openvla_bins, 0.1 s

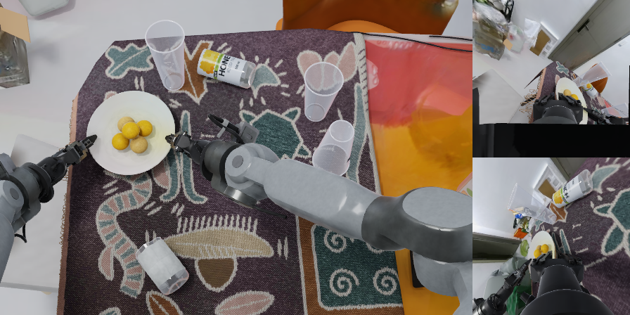R -138 -38 1233, -57 -21 80, 69 40 60, 16. L -308 -39 1237, 38 -46 80, 75 -35 -56, 15. Camera 1143, 0 -40 -91

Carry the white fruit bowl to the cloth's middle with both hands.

128 128 128 128 128 128 15 128 128 128 128 128 128 13
